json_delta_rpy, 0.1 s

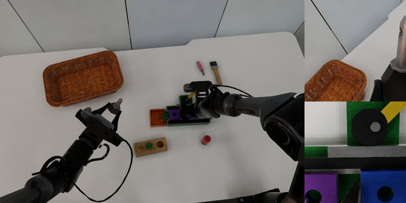R 336 -170 42, 20 -2 -98, -8 -100 0, 84. L 327 118 204, 78 -53 -33, -63 -70 -33, 33. Camera 76 34 846, 38 -6 -92, -14 -99 0

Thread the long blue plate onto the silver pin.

{"right": {"position": {"x": 0.5, "y": 0.3, "z": 7.8}, "grip": 0.43}, "left": {"grip": 0.00}}
